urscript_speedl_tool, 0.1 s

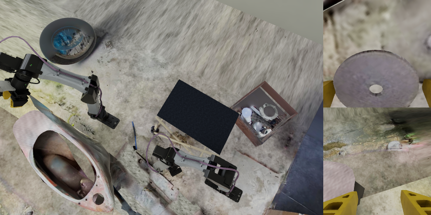R -639 832 344, -62 56 -54, -69 -7 72, 46. L 49 1247 137, -3 100 -2, -47 0 89, 94. Camera 1259, 0 93 35, 100 0 0

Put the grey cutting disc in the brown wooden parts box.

speedl(in_tool([0.000, 0.000, 0.000, 0.00, 0.00, 0.00]), a=5) # right
rq_move(130) # right
speedl(in_tool([0.010, 0.023, -0.001, -0.04, 0.12, -0.01]), a=5) # left
rq_move(0) # left
